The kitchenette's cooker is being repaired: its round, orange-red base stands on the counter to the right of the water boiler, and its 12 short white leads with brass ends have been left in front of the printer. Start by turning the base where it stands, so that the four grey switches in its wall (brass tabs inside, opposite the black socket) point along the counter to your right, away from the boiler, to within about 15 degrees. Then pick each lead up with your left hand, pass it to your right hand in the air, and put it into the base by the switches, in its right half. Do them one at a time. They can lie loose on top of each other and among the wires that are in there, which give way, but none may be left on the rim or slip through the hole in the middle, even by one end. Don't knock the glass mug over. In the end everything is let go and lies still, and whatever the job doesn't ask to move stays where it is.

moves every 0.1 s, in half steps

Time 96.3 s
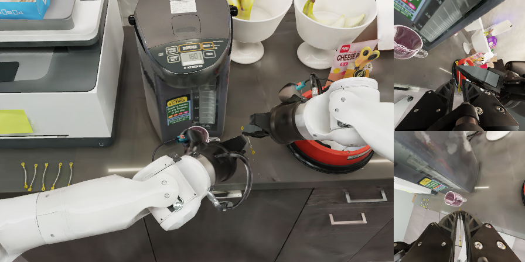C555 R528680374442574535582553523000e612610289 L526676362556549567557419512012e414646297

R544498535511490483500 L430496493497500518500
R534496530509494487500 L440496502499498514500
R534498528509494487500 L441500506499500510500
R538498531511490485500 L431508507497500512500
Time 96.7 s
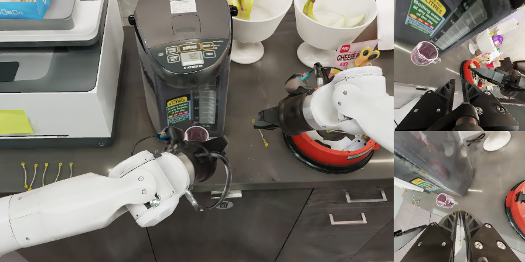C555 R535680379448577536585542532000e611609290 L515677361552555565564424513012e407642293

R546498537513490483500 L417508514497498514500
R528498524509494491500 L447504508499498508500
R527500522507494490500 L447506510499498510500
R538502529509492485500 L437510510497500514500
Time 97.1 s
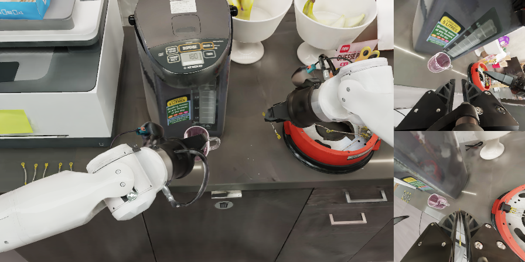C555 R542680384453579538586532540000e611609291 L503678363548560564570430513012e402639287

R546500535511492483500 L421512515497498518500
R529500522507496488500 L447508512499498510500
R529500522507494488500 L447510508497498510500
R536500529511490485500 L433516507497500516500
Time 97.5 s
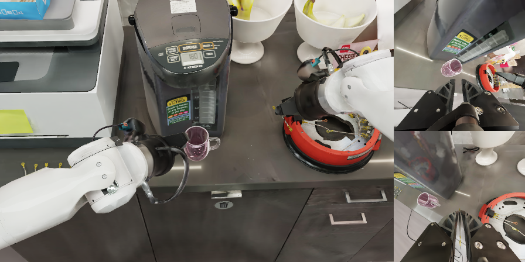C555 R547680388457581540586522546000e610608292 L494680364544564563575435514012e398637283

R546498535513490483500 L417516512497498518500
R529500522507496490500 L447510508497498510500
R528498524507496490500 L447512506497498512500
R538500529511492485500 L436520502497500518500
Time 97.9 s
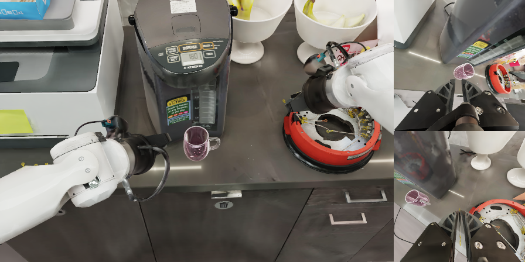C555 R555680394463582544584509553000e608607293 L481683365537570561582444514012e395635278

R548500535513490483500 L419524504497498520500
R529500522507494488500e487486507 L448514504497498512500
R530500524507496488500e485486507 L448516502499498514500
R542502531511490485500 L436524498497502520500
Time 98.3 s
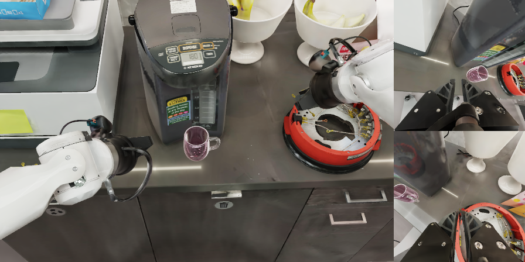C555 R561680399468582547581497559000e607606294 L470686365529575560588454514012e393634275

R555504538513490483500 L424530495494500522500
R535502522507496488500 L450516501497498512500
R531506520507496488500 L450518499497498512500
R538510527511490485500 L438526496497500518500
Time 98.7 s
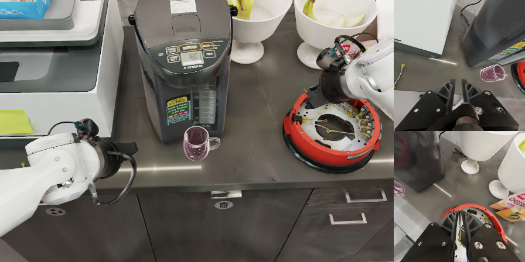C555 R569681404473582551576485563000e605606296 L459691364521579558592464514012e391634271

R548514529511490483500 L422532495496500522500
R531510516507496488500 L450520497497500514500
R529512516507494488500 L450520497497498512500
R535516520511490485500 L438524496497500518500
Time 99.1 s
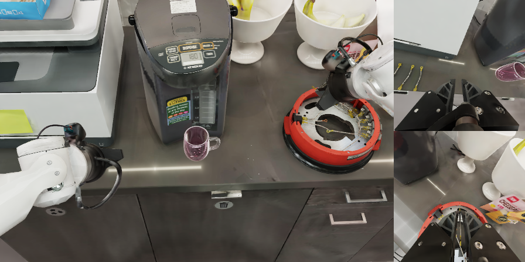C555 R575684408478581555570474567000e605607297 L449695364513582556596475514012e390634268

R546522523511490483500 L424532493496498522500
R529514514507494488500 L452522495497498512500
R531518514507494488500 L452524493497500510500
R535522520511492485500e504522504 L440526494497500512500
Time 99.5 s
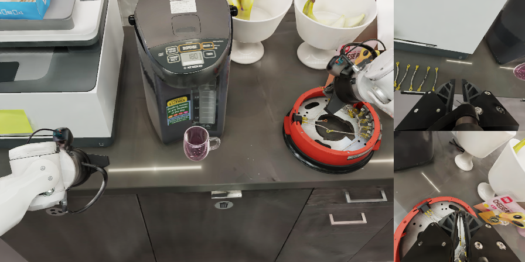C555 R582688411482579558562463569000e604608298 L438700363505583555598485513012e389634265

R543530519509494485500e506524504 L434532491495498514500
R527520514507494490500 L452524495497498510500
R527514514507494490500 L466524496497500508500
R529516514507496490500 L474526496497500508500
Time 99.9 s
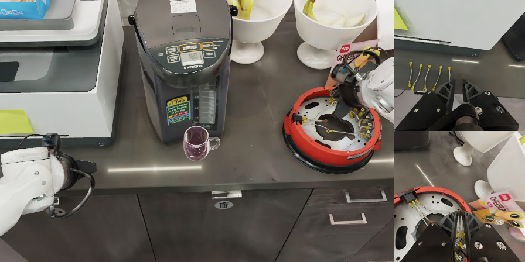C555 R587692413485578561556456570000e605611298 L431704362500584554599492513012e388634263

R527516512507496490500 L478526496497498508500
R519512509507496492500 L484522497498500506500
R517510509504498494500 L486518497498500506500
R518510507502498496500 L486516497
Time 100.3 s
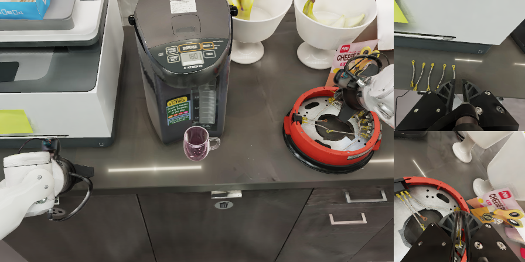C555 R591695415487576564552451570000e605613299 L427708361496584553599496513012e388635264

R517508509502498494500 L488516499498500506500
R516506507504498494500 L488514499
R514506507504498494500 L488514497500500506500
R510506505 L490510497
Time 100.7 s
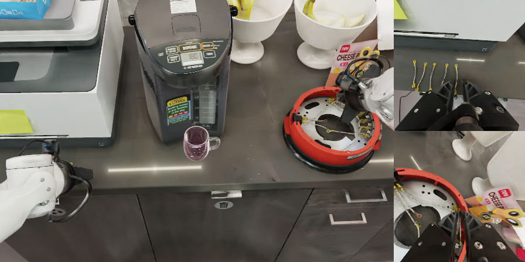C555 R593697416488575565549448570000e605614300 L426710361493584553599500513012e388635264

R508502505 L494508498
R504498504 L496504500
R502498502 L496502500
R502498502
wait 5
R502512504 L498512502
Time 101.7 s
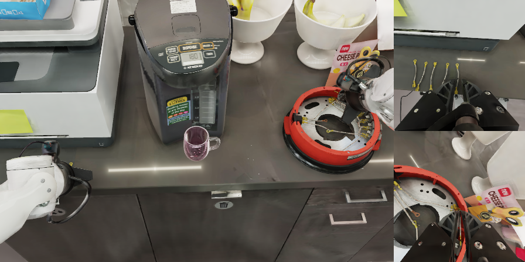C555 R594697417489575565549447569000e604615300 L425711362493584553599500513012e388636264

R504526506 L496522504500504500500
R504534504 L498524502498506498500
R502530504 L498520500
R502522504 L500514500
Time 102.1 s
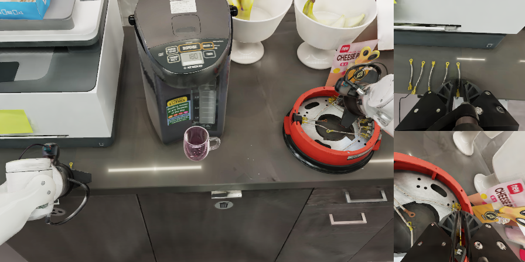C555 R595703418489575565549447569000e603617302 L424715362494585553599500511012e388636264

R500516504 L502512500
R500508502 L502508500
R498506502 L502506500
R498502502500498502514 L502504500500502500488
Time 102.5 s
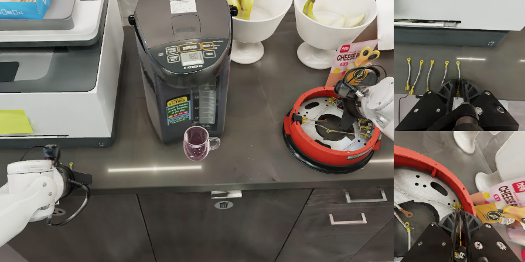C555 R595705418489575565548447570001e603619303 L424716362495585553599500511008e389637265

R498500502500498502510 L502502500500502500488
R498498500500500500507
hold
hold
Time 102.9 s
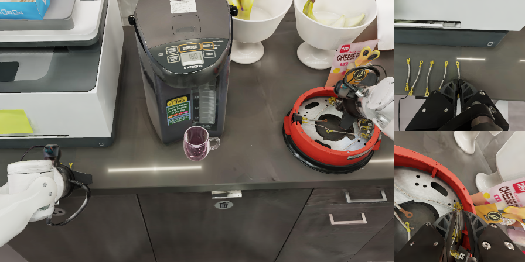C555 R595705418488575565548447570011e603619303 L424716362495585553599500510002e389637265

hold
R494482496 L502484498
R491466489 L502468498
R483450479498502506500 L522446504503498492499
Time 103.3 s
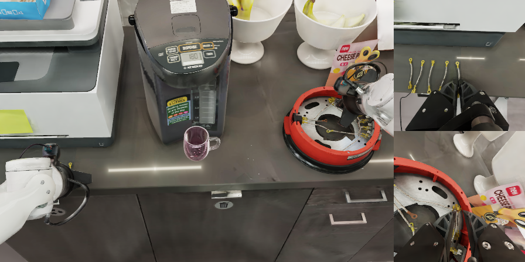C555 R593700417488575565549447570011e604616301 L425713361496585552599499510002e388636264

R478446470493506510500 L541434509505498482499
R468454470491510513500 L557440512507498480499
R462466469489510517500e520490477 L561450510507498484499
R460474469489510519500e517498479 L566458509505500486499
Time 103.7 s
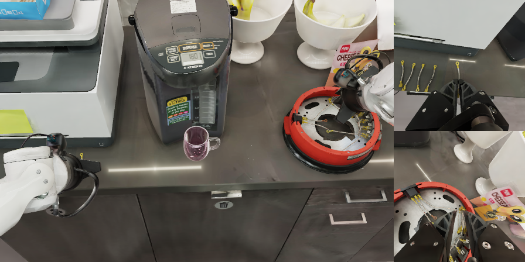C555 R588692410485578560559458569011e608612296 L436703362505584554598486512002e388634265

R454472467488512521500 L570460509505500482499
R447474462488512521500 L569460511505498480499
R445474460489510519500 L568462509505498482499
R450478464489510517506 L570462509505498482499
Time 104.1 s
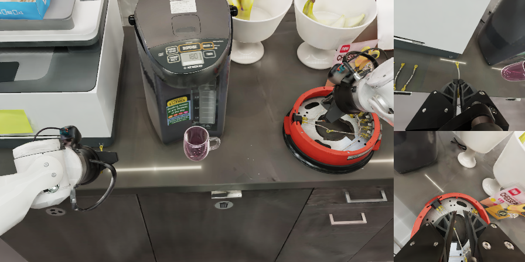C555 R578688403479581555570473567011e610611292 L449697364515581556595473514002e390634268

R454480467489512519506 L572462507505498480499
R460484469487512519500 L570462509505500480499
R460484469487512519500 L570462507505500480499
R460484471489512519500 L572462507505498480499
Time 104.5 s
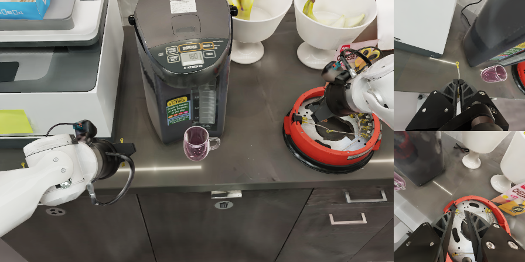C555 R569684397472582549578490561016e612610290 L462691365525577559590460514002e391634272

R460484469489512517500 L572462507505500480499
R460484469489512517500 L574466505503500480499
R458482469489510519500 L574470503503498480499
R462486469487510519500 L576472501505500480499
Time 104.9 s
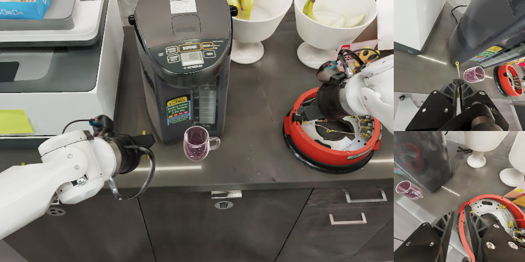C555 R561681390465582545584506555016e613611288 L476685366534571561584447515002e394635277

R462484469487512517506 L576476499505500480499
R460484469489512517506 L576480499503500482499
R458484469489510519500 L578482497503500484499
R460486467487512519500 L578484497503500484499
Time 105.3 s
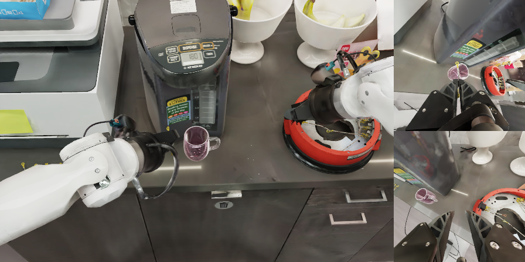C555 R553678384458581541586522546021e615611287 L490681367542565563576437515002e398637283

R462484469487512517500 L582488496503500484499
R462484469489510517500 L579490495503500484499
R454484465489512517505 L581490496503500484499
R449484460489512519505e503488488 L578492497503500484499
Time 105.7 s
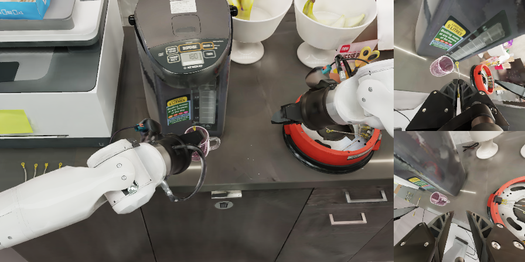C555 R544675378450578538586538535024e616611285 L505680366548559565569429514002e404640289

R445486458489510517500 L579492495503500486499
R456496467487510515500 L577492495503500486499
R460500475487510517500 L577490495503500484499
R469502482489510515500 L566492499501500486499
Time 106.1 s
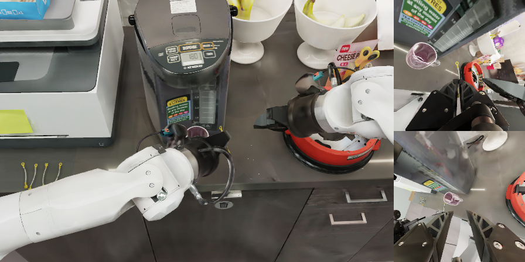C555 R534672372443574536582551524025e616609284 L519679366553553566561422513002e411644296

R477506484491506509500 L548494497501500490499
R480516495494504506500 L532494500502500494499
R480524503 L522494500502500496499
R482524503496502502500 L516496501
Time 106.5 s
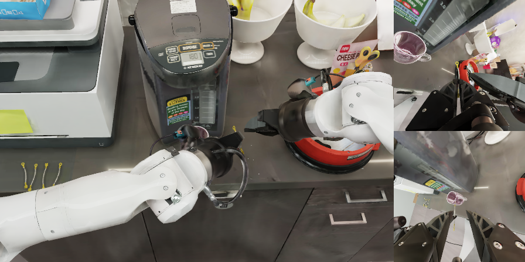C555 R530675372441573535581555520025e615609286 L526678365555551567558420513002e415646298

R486518503 L514496501500498496499
R488514503 L510496501e508512503
R490514503498500502500 L510496499
R490512503 L510498501
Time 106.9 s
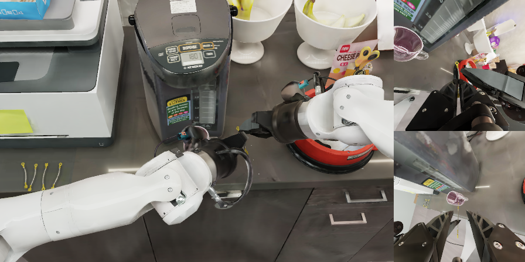C555 R527678372441573534580556519025e613609288 L528678365555550567557419513002e416647299

R492512503498502502500 L510496501502500498499
R490510503 L508496501
R494506502 L504496500
hold
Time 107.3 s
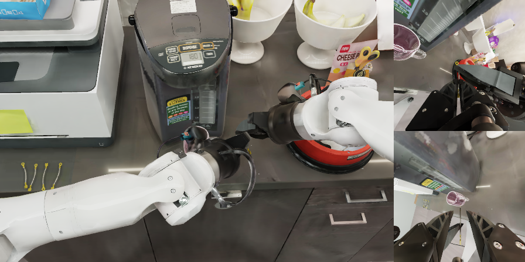C555 R526679373440573534580557518025e612609289 L529678365556549567557419513002e417648299

hold
hold
R500502500500500502489
R502502498500502502489
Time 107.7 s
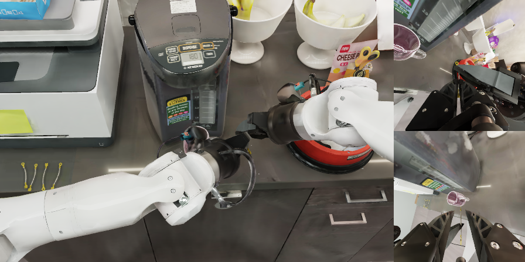C555 R526679373440572534580557518022e612609289 L529678365556549567557419513002e417648299

R504502500500502500479
R500502498500500500484
R498502498500500500495
hold
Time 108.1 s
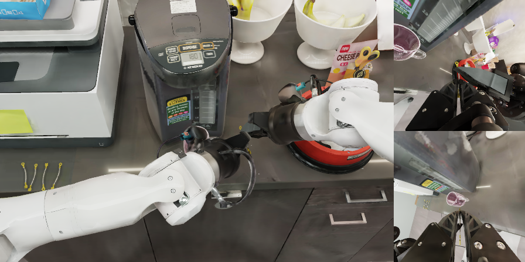C555 R526679373440572535580558518000e613610289 L529678365556549567557418513001e417648299

hold
hold
L500498500500500498514
L500498500500500498512
R510502505502496496500 L489492487500500498509
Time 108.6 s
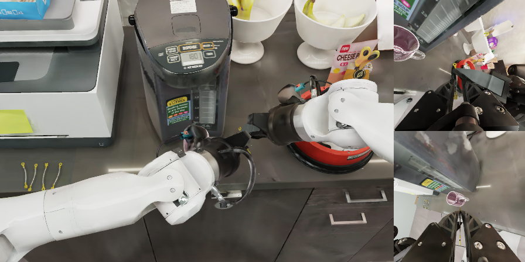C555 R526679373440572535580557519000e613610289 L529677365556548568556418512012e416647299

R521500515507494492500 L480488475
R532498528509494487500 L453492479497502508500
R538498533511490483500 L433496489497504516500
R530494526509494489500 L442498500499502514500
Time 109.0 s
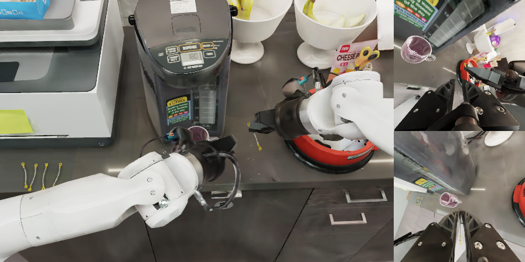C555 R531680376445576535583549526000e612609290 L521676362555552565560421512013e411645295

R530496526509494491500 L442502504499500510500
R536498529511490487500 L436510504499502510500
R540498533511492485500 L423510511499502512500
R540498533511492485500 L423510511499502514500
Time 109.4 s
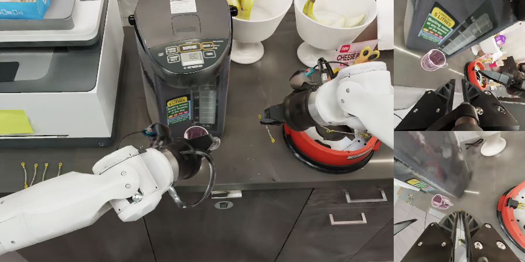C555 R539680382450578538586537536000e611609290 L507677363551557564568427511013e403641288

R540498533511490485500 L421510513499502514500
R540500533511490485500 L423514513499502514500
R540500531511492485500 L421516513497500516500
R540500531511492485500 L421516511497502516500
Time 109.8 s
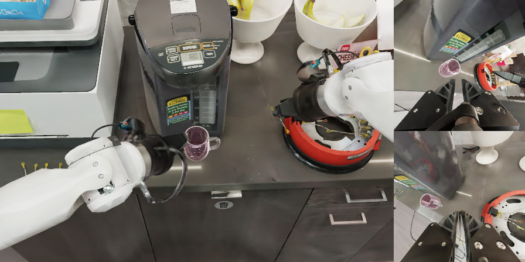C555 R547680388456580541586524545000e610608292 L493679364547563562575435509013e397638281

R540500531511490485500 L421516509499502516500
R540500531511490483500 L421520507499502516500
R542500531509492483500 L424522503499502518500
R538498531509490485500 L423522505499502518500
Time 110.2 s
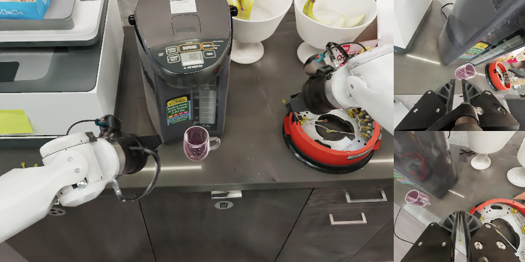C555 R554680394463582543584510553000e608607293 L478683365540568561583445507013e393636275

R542498533511490485500 L424524501497502518500
R546500533511492485500 L424526499497502518500
R546502533511492485500 L426526497497502518500
R546504533511490485500 L426528495497504518500
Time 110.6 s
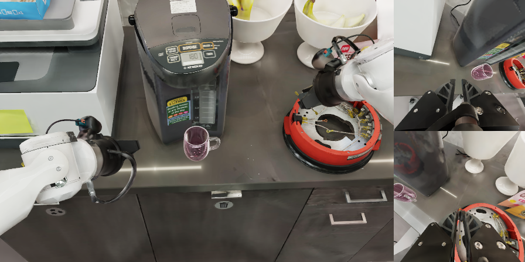C555 R563680400469582548580496560000e607607294 L464688365533574558590456505013e390635269

R546508531511490485500 L426528495499504518500
R546510529511492485500 L426528493499502518500
R542512527511490483500 L426530491497502518500
R542514527511490483500 L426530493497504520500
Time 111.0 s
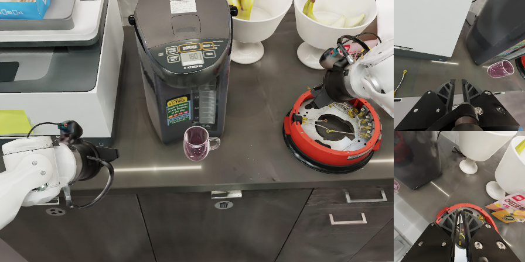C555 R570682405474582552575483564000e606607296 L452692364526578557594467503013e388634265

R542516525509490485500 L426530493497504518500
R543520523509490485500 L428530491497504518500
R541522521511492483500 L426532491497502518500
R539524519511492483500 L428532491497502518500
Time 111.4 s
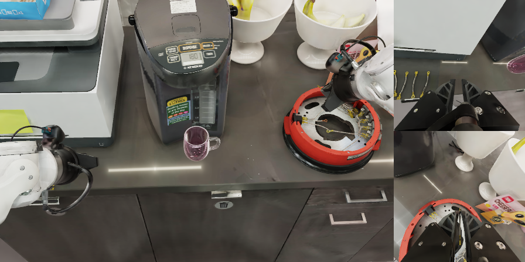C555 R579686410480580557566468568000e605608297 L436698363515582556598482500013e387634260

R539526519511490485500 L429532489497502516500
R541528519509490485500 L433532489495502514500
R539528517509492487500 L439530490495502510500
R529520514507494490500e504518504 L456524493497500508500
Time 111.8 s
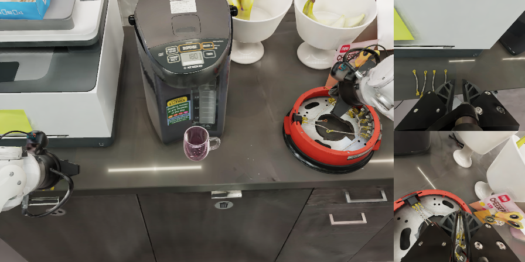C555 R586691413484578561557457570000e605611299 L424702362509583554600491498013e386634257

R527518512505496490500 L467526492497500508500
R523514512507496492500 L476530492497502508500
R521514512507496492500 L480530493498502506500
R520514507504498494500 L486524493498500504500
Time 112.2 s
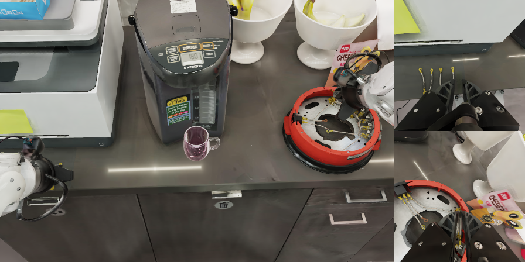C555 R590694415486576563552451570000e605613299 L420707361506584554600496496013e386634256

R520510507502498496500 L488520495498500504500
R516508507502498496500 L488518495
R516508507502498494500 L490518495498500504500
R512508507504498494500 L490518495498500504500
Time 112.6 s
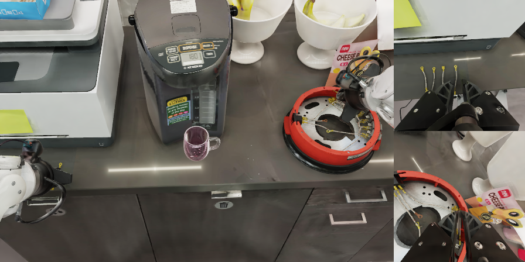C555 R593696416487575565549448570000e605614300 L417709361503584554600498496013e386635256

R514506507504498496500 L490516495498502504500
R508506503 L494512496
R508502503 L498508496
R504500502 L498506496
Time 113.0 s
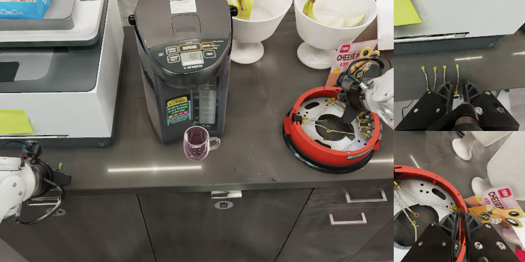C555 R594697417488575565548447570000e605615300 L416710361503584553600500496013e386635256

L500506496
L498506496
L498506496
L500504498
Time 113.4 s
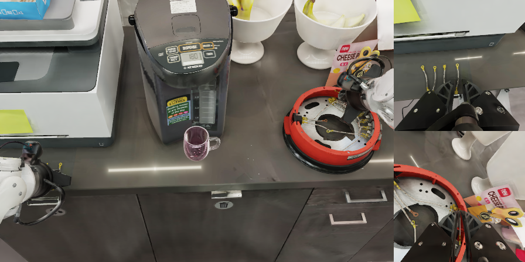C555 R594697417488575565548447570000e605615300 L416711361503585553600500496013e386635257

hold
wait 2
R502512502 L498512502
R502524504 L498522504500504500500
R504532504 L500524504
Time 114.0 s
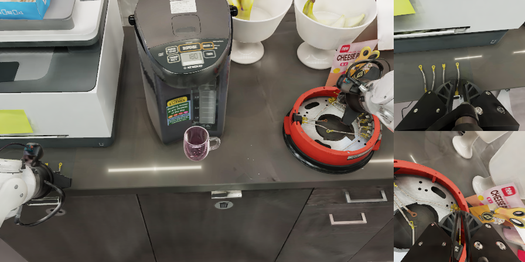C555 R594700418488575565548447570000e604617301 L416713361503585553600500494013e386635257

R504528504 L500520502
R504522504 L500512502
R502514504 L500508500
R500508504 L500506502
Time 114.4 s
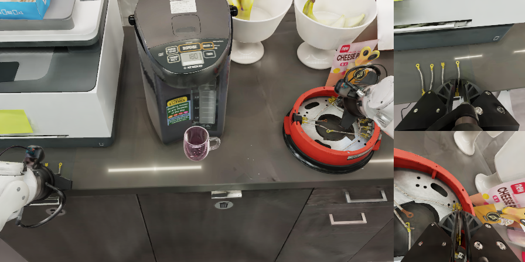C555 R595704418488575565548447570000e603619303 L416716361503585553600500494013e387636258

R500504502 L502506502
R500502502500500500514 L502504500500502500487
R502500502500498500510 L502504498500502500487
R500500500500500500507 L498504498
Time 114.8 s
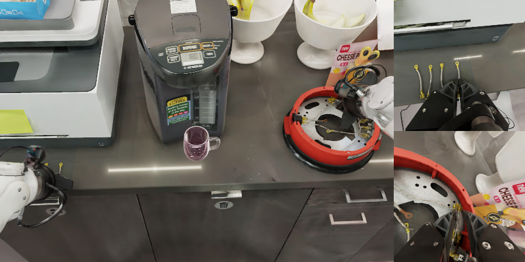C555 R595705418487575565548447570011e603619303 L416716362504585553600500493002e387636258

L498504498
L498504498
L498502498
R496480496 L498484498
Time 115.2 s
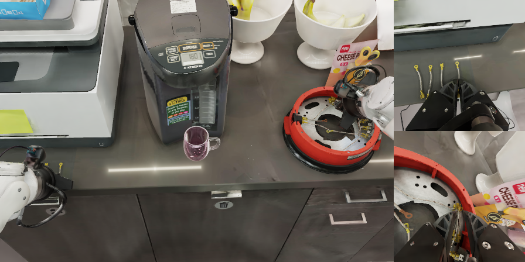C555 R594704418488575565548447570011e603619303 L416716361504585553600500493002e387636258

R493464489 L498466498
R483448481498502504500 L526444504503498492499
R476446470493504508500 L551432512505494482499
R466454470491508513500 L565442513505496480499
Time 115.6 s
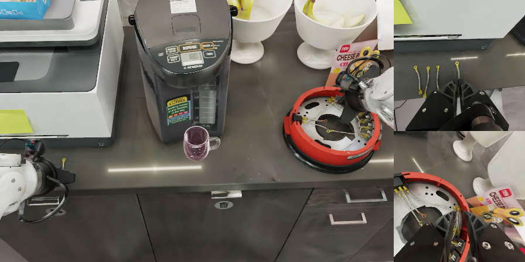C555 R592696415487576564551450570011e606614299 L421709361508585552600493496002e386635257

R464468471489510517500 L567452513505496484499
R462474471489510519500e517498481 L574460509503498486499
R475482482493506512500e513502487 L551470510503500492499
R467484478493506512500 L549472509505500490499
